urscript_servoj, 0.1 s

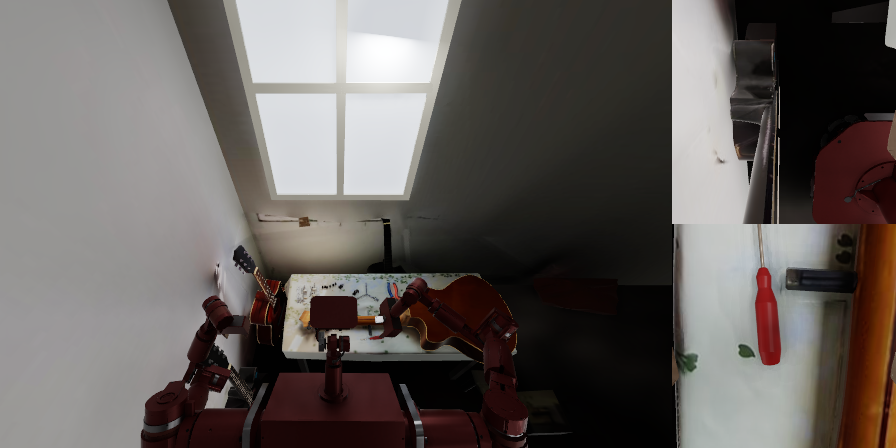R joints 10 62 29 -87 70 85 -45, 410 -205 102, -2 29 -96, 100 6 0, 74. L joints 0 76 -66 -111 -43 139 -45, 343 410 183, 2 0 -100, 0 -100 0, 74. Camera -63 -9 1254, 70 1 -71, 0 -100 0
servoj([0.1721, 1.0737, 0.5014, -1.5190, 1.2222, 1.4796, -0.7807]) # right
rq_move(0) # right
servoj([0.0073, 1.3256, -1.1478, -1.9302, -0.7502, 2.4302, -0.7881]) # left
rq_move(0) # left

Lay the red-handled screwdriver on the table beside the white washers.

servoj([0.1302, 1.0918, 0.4506, -1.4789, 1.2021, 1.3990, -0.8630]) # right
